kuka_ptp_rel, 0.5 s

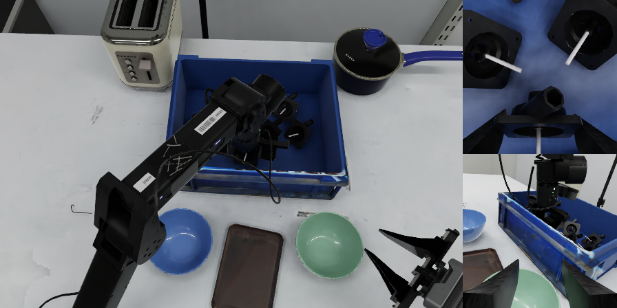R joints -21 18 27 -33 -67 -35, 181 -203 175, 65 74 -17, 76 -63 17, 39. L joints -35 135 128 -72 -3 -27, 406 9 52, 15 -7 -99, -17 -99 4, 54. Camera 41 32 776, 44 1 -90, 3 -100 0

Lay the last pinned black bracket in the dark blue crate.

R: GRIP(40.4)
L: PTP_REL {A1 -0.26, A2 0.64, A3 -1.03, A4 1.02, A5 -0.77, A6 -1.75}
L: GRIP(12.7)
